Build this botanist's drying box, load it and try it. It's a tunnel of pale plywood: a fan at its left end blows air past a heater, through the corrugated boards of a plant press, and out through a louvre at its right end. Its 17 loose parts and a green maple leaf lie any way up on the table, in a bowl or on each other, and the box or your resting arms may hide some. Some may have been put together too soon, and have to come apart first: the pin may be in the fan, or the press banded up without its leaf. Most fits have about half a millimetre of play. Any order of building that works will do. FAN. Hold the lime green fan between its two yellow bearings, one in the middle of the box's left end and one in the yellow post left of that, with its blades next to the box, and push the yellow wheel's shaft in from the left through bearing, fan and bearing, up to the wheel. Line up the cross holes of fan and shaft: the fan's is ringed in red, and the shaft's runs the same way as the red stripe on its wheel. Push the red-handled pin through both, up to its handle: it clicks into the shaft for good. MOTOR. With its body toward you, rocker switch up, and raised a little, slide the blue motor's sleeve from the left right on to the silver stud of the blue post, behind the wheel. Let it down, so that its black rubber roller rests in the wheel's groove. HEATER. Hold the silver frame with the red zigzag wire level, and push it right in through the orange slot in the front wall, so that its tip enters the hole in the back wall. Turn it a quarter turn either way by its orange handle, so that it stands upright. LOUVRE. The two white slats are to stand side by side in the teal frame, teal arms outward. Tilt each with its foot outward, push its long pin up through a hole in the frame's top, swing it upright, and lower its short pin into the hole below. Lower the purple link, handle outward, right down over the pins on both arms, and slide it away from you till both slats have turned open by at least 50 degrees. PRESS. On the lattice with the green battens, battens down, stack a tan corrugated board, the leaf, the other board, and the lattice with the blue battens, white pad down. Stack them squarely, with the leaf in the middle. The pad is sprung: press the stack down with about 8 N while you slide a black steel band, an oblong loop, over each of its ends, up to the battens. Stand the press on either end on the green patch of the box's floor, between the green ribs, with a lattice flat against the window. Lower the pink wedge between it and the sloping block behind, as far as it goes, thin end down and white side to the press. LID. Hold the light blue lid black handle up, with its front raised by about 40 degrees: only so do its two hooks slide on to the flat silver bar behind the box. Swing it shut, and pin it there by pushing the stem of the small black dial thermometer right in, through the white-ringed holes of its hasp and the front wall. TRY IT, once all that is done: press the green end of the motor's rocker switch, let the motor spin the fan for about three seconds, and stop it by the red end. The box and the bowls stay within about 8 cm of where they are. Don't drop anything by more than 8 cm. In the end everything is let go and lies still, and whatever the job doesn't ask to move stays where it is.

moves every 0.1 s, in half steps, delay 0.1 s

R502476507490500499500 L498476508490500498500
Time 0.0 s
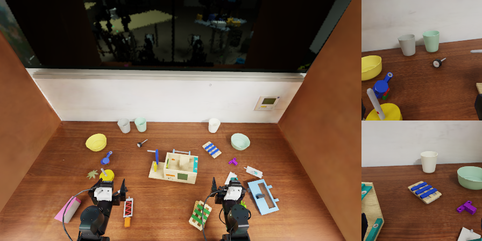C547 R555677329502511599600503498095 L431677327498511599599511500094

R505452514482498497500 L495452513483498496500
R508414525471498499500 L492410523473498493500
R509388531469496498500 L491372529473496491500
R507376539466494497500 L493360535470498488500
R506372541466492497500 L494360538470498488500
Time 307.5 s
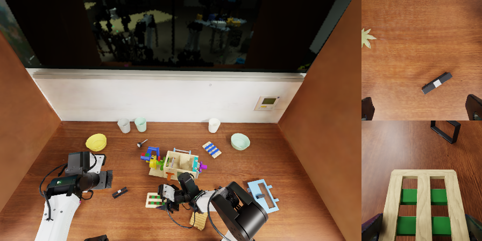C547 R479708313413549501501498600066 L422672326498587549600501503079

R521528466499492498500
R519524468493496496500
R519524468491498496500
R515518473492498498500
R517516473492498498500
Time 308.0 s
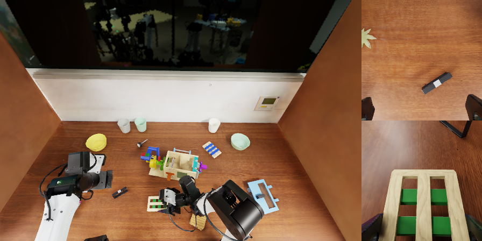C547 R481712311413550500497496600066 L422672326498587549600501503079

R518516471492498498500
R518514471494498499500
R515512475
R512508478
R511508480
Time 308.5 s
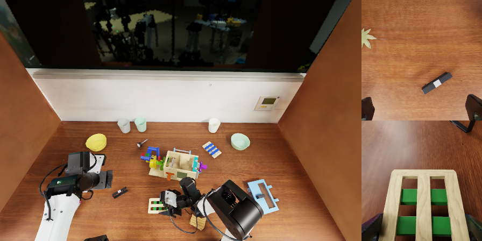C547 R482713309414550499497496600066 L422672326498587549600501503079

R511508480494500499500
R511508480494500499500
R508504485
R504498493
R500496498
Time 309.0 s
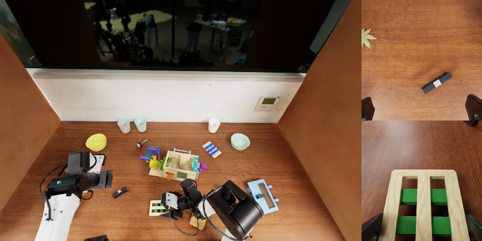C547 R483714307414551498496498600066 L422672326498587549600501503079

R500494500
R498494500
R498494500
R500496502
hold
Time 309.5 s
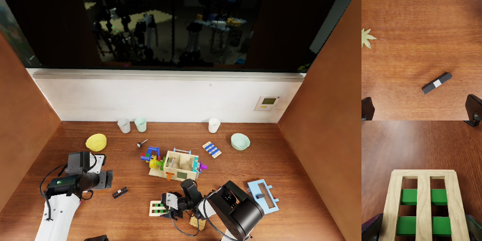C547 R483714307414551498496499600066 L422672326498587549600501503079

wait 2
R500506498498500501500
R503514497
R505524495494500500500
R508534492490500499500
R508530494492502498500
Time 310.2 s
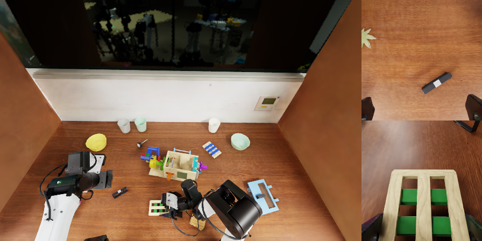C547 R483714307412548498496498600066 L422672326498587549600501503079

R508530494492502500500
R505530495494502500500
R507530496492500498500
R507528496494500499500
R504522501
